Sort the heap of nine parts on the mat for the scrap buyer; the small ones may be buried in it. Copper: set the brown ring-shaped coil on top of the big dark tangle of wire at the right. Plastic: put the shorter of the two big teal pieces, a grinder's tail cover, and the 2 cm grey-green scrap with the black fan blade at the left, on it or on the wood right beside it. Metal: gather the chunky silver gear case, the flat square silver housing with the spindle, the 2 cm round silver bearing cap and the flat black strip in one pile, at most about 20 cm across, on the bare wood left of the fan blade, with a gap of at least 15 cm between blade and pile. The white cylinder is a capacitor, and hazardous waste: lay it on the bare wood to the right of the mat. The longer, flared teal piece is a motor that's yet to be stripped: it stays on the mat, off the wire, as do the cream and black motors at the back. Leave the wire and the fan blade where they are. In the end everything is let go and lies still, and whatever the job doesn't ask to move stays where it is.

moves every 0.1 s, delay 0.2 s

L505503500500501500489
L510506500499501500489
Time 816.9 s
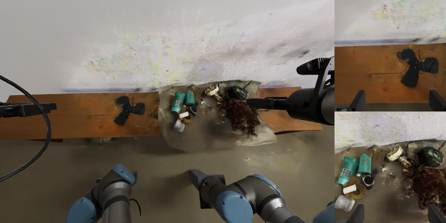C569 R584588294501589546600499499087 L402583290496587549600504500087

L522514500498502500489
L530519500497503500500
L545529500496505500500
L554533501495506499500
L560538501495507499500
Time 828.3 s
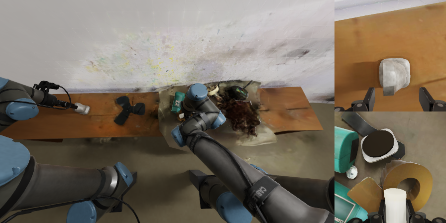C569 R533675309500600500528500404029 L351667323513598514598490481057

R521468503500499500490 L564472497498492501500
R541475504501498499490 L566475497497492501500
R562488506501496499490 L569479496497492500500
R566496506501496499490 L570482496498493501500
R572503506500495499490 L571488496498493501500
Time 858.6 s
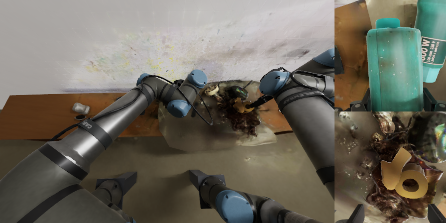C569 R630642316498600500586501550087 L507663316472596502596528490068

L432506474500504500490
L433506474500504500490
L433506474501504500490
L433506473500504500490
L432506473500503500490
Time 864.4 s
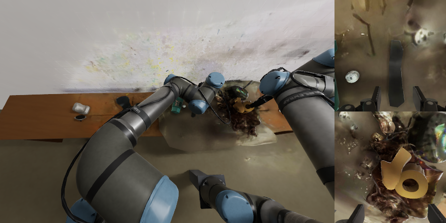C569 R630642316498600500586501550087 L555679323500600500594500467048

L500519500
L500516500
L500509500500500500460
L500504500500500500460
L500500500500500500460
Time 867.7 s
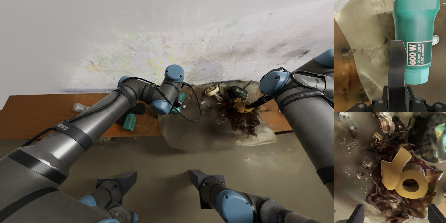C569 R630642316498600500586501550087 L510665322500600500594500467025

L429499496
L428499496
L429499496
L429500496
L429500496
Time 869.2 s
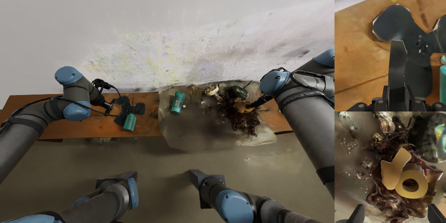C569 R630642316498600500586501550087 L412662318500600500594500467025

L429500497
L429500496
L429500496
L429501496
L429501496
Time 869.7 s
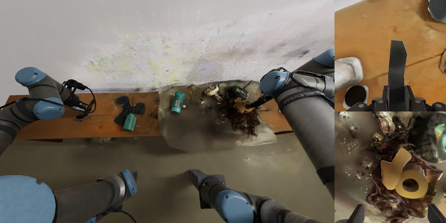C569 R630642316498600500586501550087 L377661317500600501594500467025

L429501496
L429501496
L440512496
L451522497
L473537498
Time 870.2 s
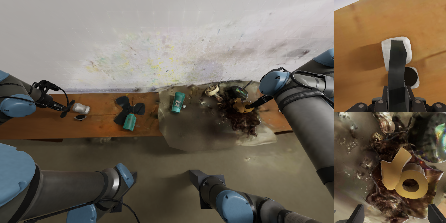C569 R630642316498600500586501550087 L347661316500600501594500467025

L486543499
L499547499
L500545499
L501536499
L501528499
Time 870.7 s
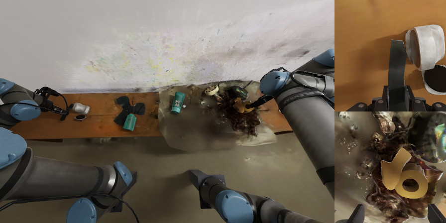C569 R630642316498600500586501550087 L334677315500600501594500467025

L501520499
L501519499
L501512499
L501507498
L501503499
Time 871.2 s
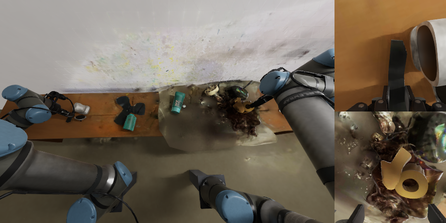C569 R630642316498600500586501550087 L334687315500600501594500467025

L501503499
L501502499
L501502499
L501502499
hold
L501501500500500500514
L500500500500500500514
L500500500500500500514
L500500500500500500507
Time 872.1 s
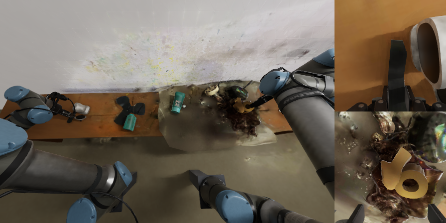C569 R630642316498600500586501550087 L334689315500600500594500467028

hold
hold
L500489500500502500500
L500479500500504500500
L500459501500508501500
L500449501500510501500
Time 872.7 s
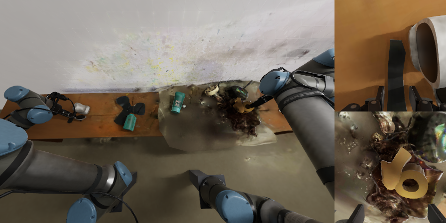C569 R630642316498600500586501550087 L335687315500600500594500466039

L519447503500514502500
L537453504499515502500
L558466505499516502500
L564476505499515502500
L570484505500515502500
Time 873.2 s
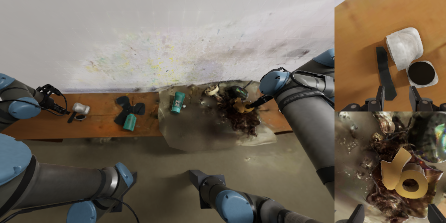C569 R630642316498600500586501550087 L343667316498600499586501449039

L569485506500514502500
L570487506500514501500
L570489506499514501500
L571493505499515502500
L570495505499515502500
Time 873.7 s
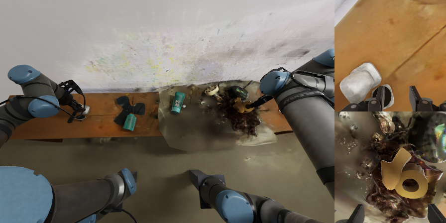C569 R630642316498600500586501550087 L374660318496600499572503430039

L571498505500514502500
L570499506500514501500
L571500506500514502500
L570500506499515502500
L571500506499514502500
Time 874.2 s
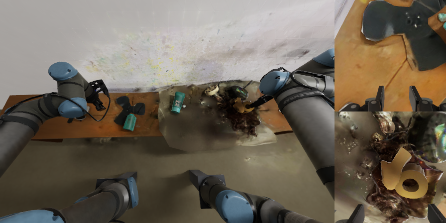C569 R630642316498600500586501550087 L407659320493600499554503416039

L570500506499514501500
L571500506500514501500
L570500506500515501500
L571500506500514502500
L570500506499514502500
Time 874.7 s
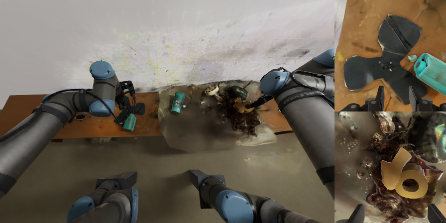C569 R630642316498600500586501550087 L439659323490600500533504406039

L571501506499514502500
L570501506499515501500
L571501506499514501500
L570501506499514501500
L571501506500514502500
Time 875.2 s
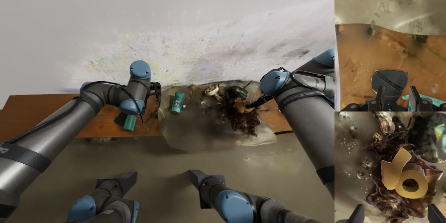C569 R630642316498600500586501550087 L468659325488599502513503401039

L570501506500515502500
L571500506499515502500
L570501506499514501500
L571501506499514501500
L570501506499514501500
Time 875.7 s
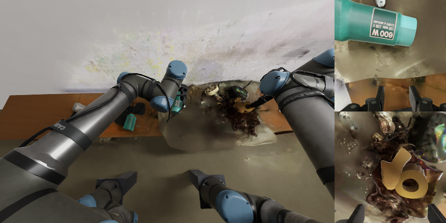C569 R630642316498600500586501550087 L504659328486599504488502401039

L570502506499515502500
L568505505500515502500
L549518505500511501500
L530530504500507501500
L509531503
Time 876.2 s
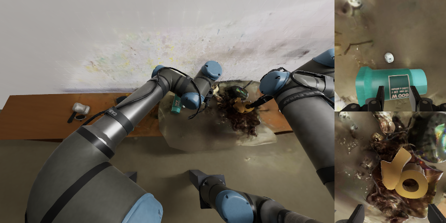C569 R630642316498600500586501550087 L535661330485599506466501406039

L504524502
L498511501
L498506501
hold
hold
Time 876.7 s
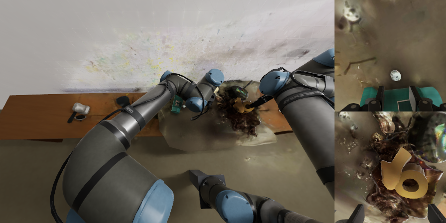C569 R630642316498600500586501550087 L540671331484599507462500408039

hold
L498511501
L496522501
L495531501
L495531501
L496526501
L496521501
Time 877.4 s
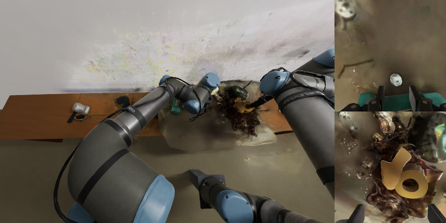C569 R630642316498600500586501550087 L538679331485599507462500408039

L497517501
L497516501
L498510501499500500462
L499504500499500500462
L500501500500500500463
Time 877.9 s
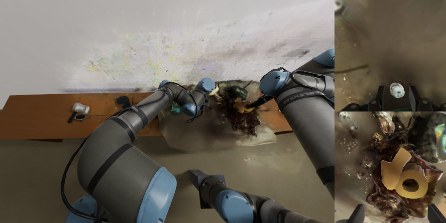C569 R630642316498600500586501550087 L537687332484599507462500408038

L501500500500500500479
L500500500500500500480
L500500499500500500480
hold
hold
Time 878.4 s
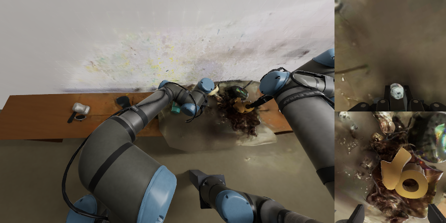C569 R630642316498600500586501550087 L536688332484599506462500408021

hold
hold
L500492499
L500483499
L500469500
L501461501
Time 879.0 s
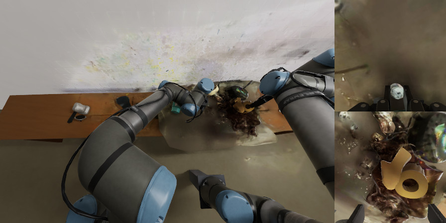C569 R630642316498600500586501550087 L536687332484599506462500408021

L491451499500498499490
L481444497500496499490
L457460494500492500490
L440481491500488500490
L428498489500486500490
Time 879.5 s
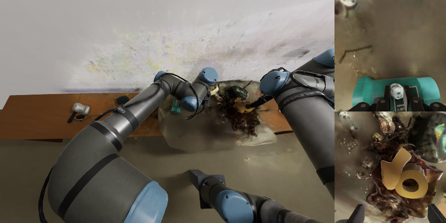C569 R630642316498600500586501550087 L532668331485599506465500406021

L429497489500486500490
L430498488500487500490
L429498489500487500490
L428498489501487500490
L429499489501486500490
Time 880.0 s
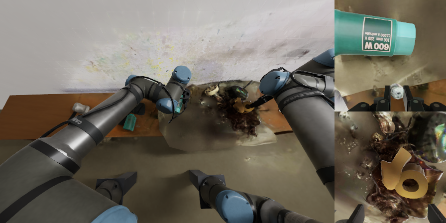C569 R630642316498600500586501550087 L500666326483599502485499401021

L429499489500486500490
L429499489500486500490
L429499489500487500490
L429499488501487500490
L429499489500487500490
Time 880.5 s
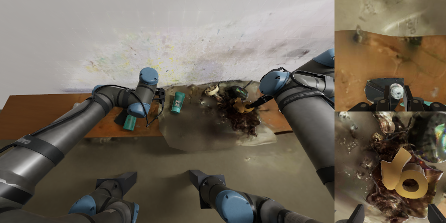C569 R630642316498600500586501550087 L468666321483599499506500400021

L428499489500487500490
L429499489500487500490
L428499488500487500490
L429499488500486500490
L428499489500486500490
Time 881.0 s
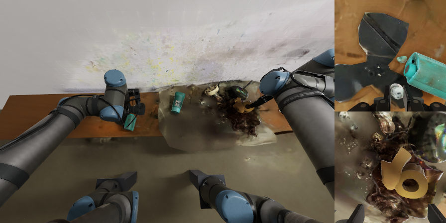C569 R630642316498600500586501550087 L435667316484599495527500404021

L429499489501486500490
L429499489500487500490
L429500488500487500490
L429500488500487500490
L428500488500487501490
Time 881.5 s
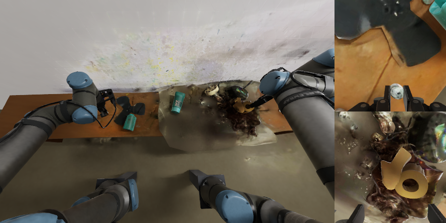C569 R630642316498600500586501550087 L403667312486599492547500412021

L429500488500487500490
L428500489500487500490
L428500489500486500490
L430501489500486500490
L431502489500487500490
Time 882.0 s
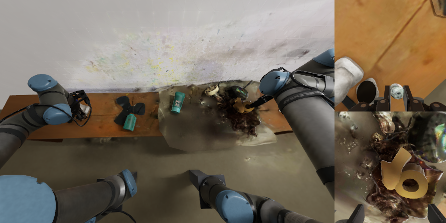C569 R630642316498600500586501550087 L370667306487599489564500423021

L447515492500490500490
L462528494500493500490
L484539497500497500490
L493541498
L501534500
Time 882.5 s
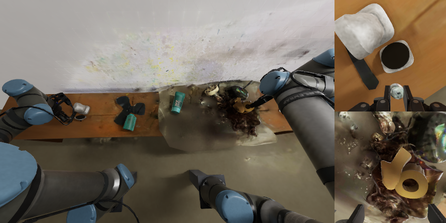C569 R630642316498600500586501550087 L345673303489599487576500435021

L500526500
L501518500
L500516500
L500509500500500500514
L500504500500500500514
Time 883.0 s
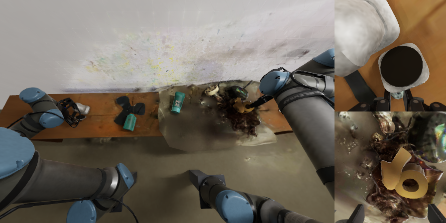C569 R630642316498600500586501550087 L344687303489599487576500435021

L501500500500500500514
L501500500500500500507
hold
hold
hold
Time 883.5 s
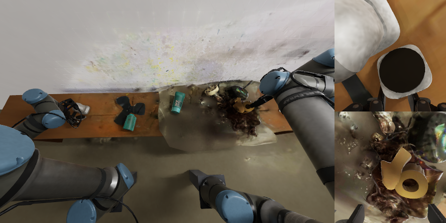C569 R630642316498600500586501550087 L345688302489599487576500435035

L501491502
L502482503
L503467505
L503460506
L503451506500500500540
L503448506500500500540
L502452504500500500540
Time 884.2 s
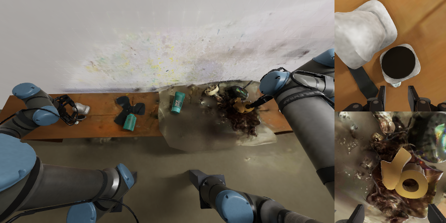C569 R630642316498600500586501550087 L346677304489599487576500435035

L501459503500500500539
L500472501500500500526
L500479501500500501513
L500490500
L500494501
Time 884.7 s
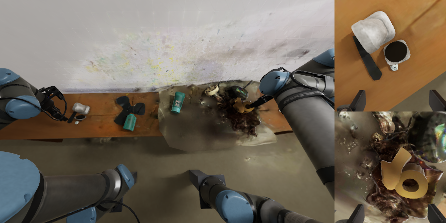C569 R630642316498600500586501550087 L347659305490599487576499435088

hold
hold
hold
hold
hold
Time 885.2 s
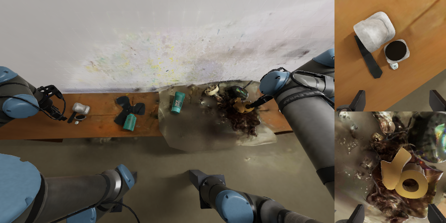C569 R630642316498600500586501550087 L347657305489598487576500435088

hold
hold
hold
hold
hold
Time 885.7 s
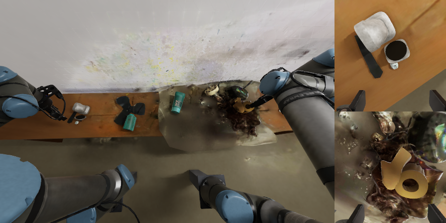C569 R630642316498600500586501550087 L347657305489598487576500435088

hold
hold
hold
hold
hold
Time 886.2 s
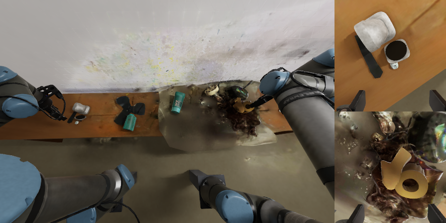C569 R630642316498600500586501550087 L347657305489598487576500435088

done
